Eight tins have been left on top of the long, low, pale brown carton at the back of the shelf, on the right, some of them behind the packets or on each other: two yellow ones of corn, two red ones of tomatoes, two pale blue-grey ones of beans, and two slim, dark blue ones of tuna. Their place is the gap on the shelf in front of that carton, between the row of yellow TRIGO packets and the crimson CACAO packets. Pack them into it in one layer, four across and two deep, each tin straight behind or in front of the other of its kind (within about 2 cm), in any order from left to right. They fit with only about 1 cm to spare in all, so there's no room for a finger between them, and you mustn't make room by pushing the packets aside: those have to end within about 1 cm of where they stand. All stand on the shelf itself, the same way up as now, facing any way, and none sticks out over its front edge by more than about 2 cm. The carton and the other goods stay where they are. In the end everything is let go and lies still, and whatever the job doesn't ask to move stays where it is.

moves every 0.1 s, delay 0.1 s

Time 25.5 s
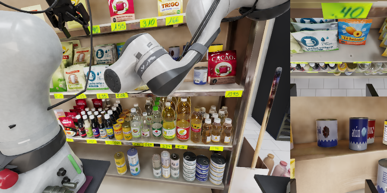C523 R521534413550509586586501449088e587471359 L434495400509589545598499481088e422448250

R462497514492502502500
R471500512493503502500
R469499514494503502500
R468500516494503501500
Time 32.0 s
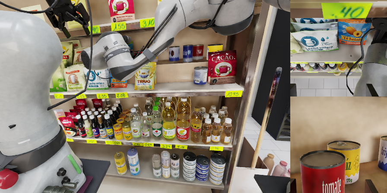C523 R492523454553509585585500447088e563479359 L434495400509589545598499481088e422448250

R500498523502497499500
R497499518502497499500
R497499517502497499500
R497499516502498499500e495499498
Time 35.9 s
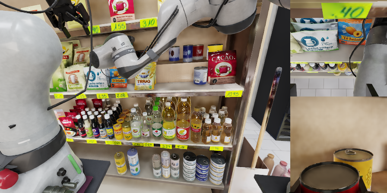C523 R494522464550506586586500450068e564479360 L434495400509589545598499481088e422448250

R509480495508496495490
R514477491510495494490
R518474489511494494490e518466492
R521473486512495495490e517461489
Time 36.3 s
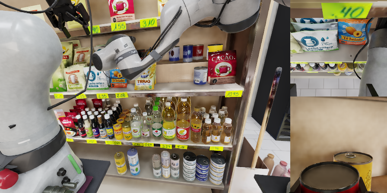C523 R495521464547502588588499453068e566477360 L434495400509589545598499481088e422448250

R522471484512495495490
R522471483511496495490
R522472483510497496490
R523474483509498497490
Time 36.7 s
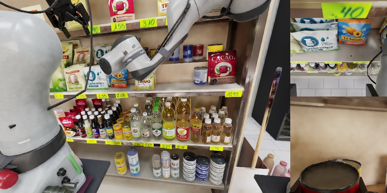C523 R500518460543495590590499457068e571471359 L434495400509589545598499481088e422448250

R522475483509499497490e506466485
R523477482508501498490e504468485
R523477482507502498490
R526479480505505499490
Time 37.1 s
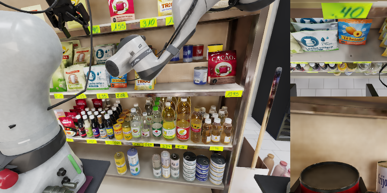C523 R505516457542490590591499458068e575466357 L434495400509589545598499481088e422448250

R529480478503506500490
R532482477501508501490
R533483475500509501490
R532485474500509502490
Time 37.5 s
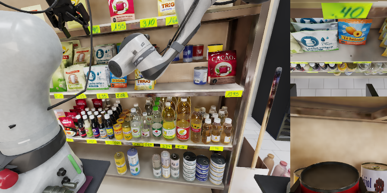C523 R512515452546489588589498454068e577462355 L434495400509589545598499481088e422448250

R531486474500509502490
R529488475500508502490
R528490476500508502490
R529493474499508503490
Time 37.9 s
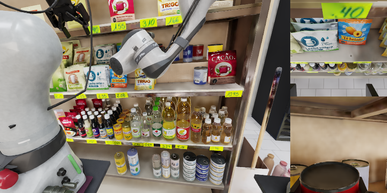C523 R520516447552492585585498448068e580459354 L434495400509589545598499481088e422448250

R531495472499509503490
R533501468498509503490
R535505465498508503490
R531505467499507503490
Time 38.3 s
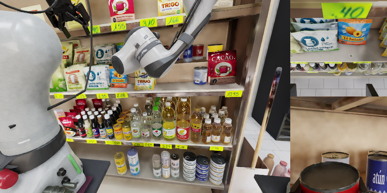C523 R528519440558497582581498442068e583458353 L434495400509589545598499481088e422448250

R530509468500506503490
R529512468500506503490
R525510472500505502490
R525515474499504502490
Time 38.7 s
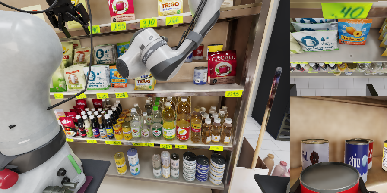C523 R536526432561502579579498439068e587458353 L434495400509589545598499481088e422448250

R526519477499503503490
R528525478499502503490
R523518483500502503490
R523521489500501502490
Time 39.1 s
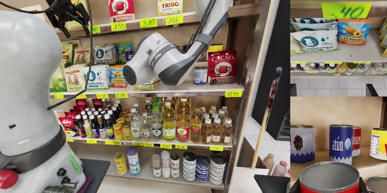C523 R542534426561505579579498439068e591458353 L434495400509589545598499481088e422448250

R520520494501500502490
R518520498501499502490
R515518501
R511511503502498501490
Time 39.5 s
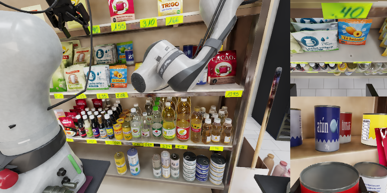C523 R548542423561508579579498439068e594460353 L434495400509589545598499481088e422448250

R507508504
R504506505502498501490
R503505505502498501490
R503504505503498501490
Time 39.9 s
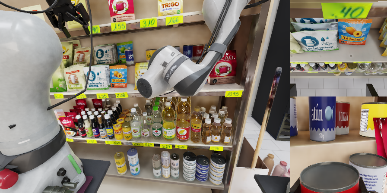C523 R551547423560508580580498440068e596461354 L434495400509589545598499481088e422448250

R503503505503499501490
R503503505503499501490
R502503505
R501501505
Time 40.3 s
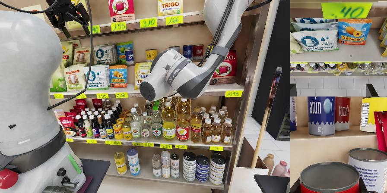C523 R552550423559508581581498441068e596462354 L434495400509589545598499481088e422448250

R501501504
R501501503
R501501503
R501501503
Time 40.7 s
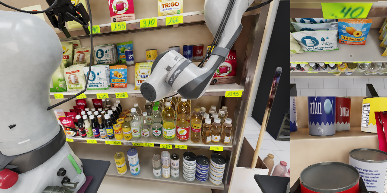C523 R552550424558508581581499442068e596462354 L434495400509589545598499481088e422448250

R500501502
R500501502
hold
hold
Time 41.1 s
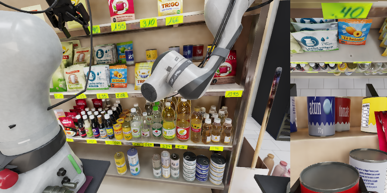C523 R552550424558507581581500442068e596463354 L434495400509589545598499481088e422448250

hold
hold
hold
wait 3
R500501500499500501517
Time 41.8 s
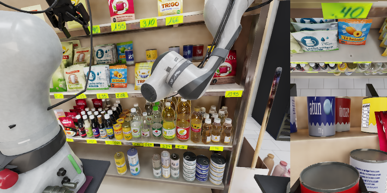C523 R552550425558507581581500442068e596463354 L434495400509589545598499481088e422448250

R500501500499500501517
R500501500499500501517
R500500500500500500512
R500498499
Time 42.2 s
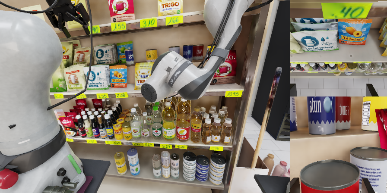C523 R552551425558507581581500442083e596463355 L434495400509589545598499481088e422448250

R500497499
R500497499
R500497499
R500497499
R500497499
R500497499
R500497499
R491500487
R483503475
R484504475
R481513469
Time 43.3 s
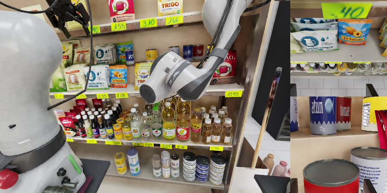C523 R550550422558506581582500442085e594463355 L434495400509589545598499481088e422448250

R484520469
R490521474e495532515
R496519481e501528513
R501515489
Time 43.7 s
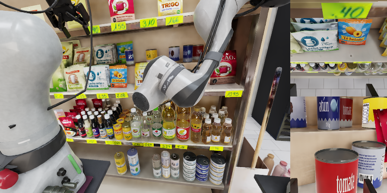C523 R544552415557506582582499443085e589466357 L434495400509589545598499481088e422448250

R505511499499502502460
R506507507500501502460
R510505514500501502460
R512505518500501502467
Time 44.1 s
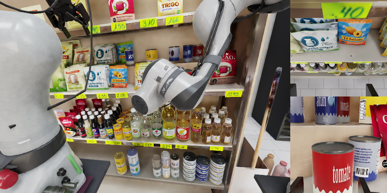C523 R545554414558506581581499442068e589469358 L434495400509589545598499481088e422448250

R512506519499500501477e520510502
R509507516499499501486e519510502
R507508514
R506509512
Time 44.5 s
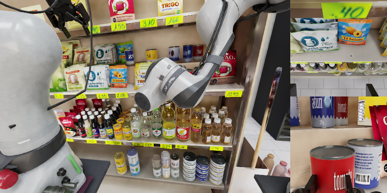C523 R548553418559505581581501441040e592469358 L434495400509589545598499481088e422448250

R505509511
R505509512
R506509513
R505509511
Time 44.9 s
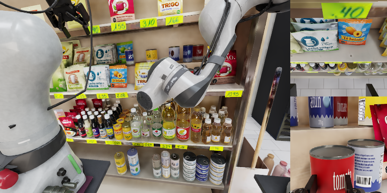C523 R549553420559506581581501441040e594469358 L434495400509589545598499481088e422448250

R504508509
R502507507e511510502
R501507506e510510502
R500507506
